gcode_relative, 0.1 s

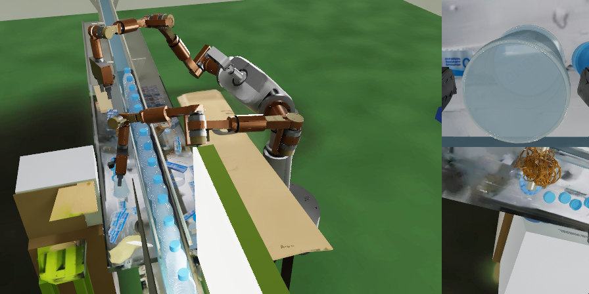R 852 -190 331, -2 5 -100, -10 99 6, 84. L 909 121 77, 23 8 -97, -28 -95 -14, 66. Base. Camera 1170 1593 1222, -37 -74 -56, -89 45 0

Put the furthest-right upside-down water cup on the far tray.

T1 G91 G1 X0.0 Y0.0 Z0.0 A0.0 B0.0 C0.0 S83.7
T2 G91 G1 X4.6 Y3.5 Z17.3 A-0.1 B-0.1 C0.8 S65.0
